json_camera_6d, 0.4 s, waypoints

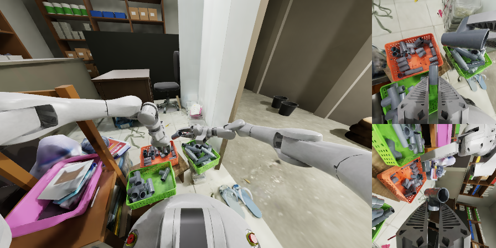R -42 64 785, -89 6 45, -31 -79 -52, 36. L -130 184 705, 10 69 71, 99 -8 -6, 28. Base. Camera 758, 0 -84 -55
{"right": {"position": [-0.042, 0.064, 0.785], "rotation": [-0.327, 0.606, -0.725, -0.312, -0.794, -0.522], "gripper": 0.036}, "left": {"position": [-0.130, 0.184, 0.705], "rotation": [-0.014, -0.715, 0.699, 0.995, -0.081, -0.062], "gripper": 0.028}, "base": [0.000, 0.000, 0.000]}

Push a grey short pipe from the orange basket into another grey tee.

{"right": {"position": [-0.042, 0.064, 0.784], "rotation": [-0.329, 0.606, -0.725, -0.312, -0.794, -0.522], "gripper": 0.000}, "left": {"position": [-0.103, 0.148, 0.686], "rotation": [0.096, -0.736, 0.670, 0.989, -0.007, -0.149], "gripper": 0.000}, "base": [0.000, 0.000, 0.000]}
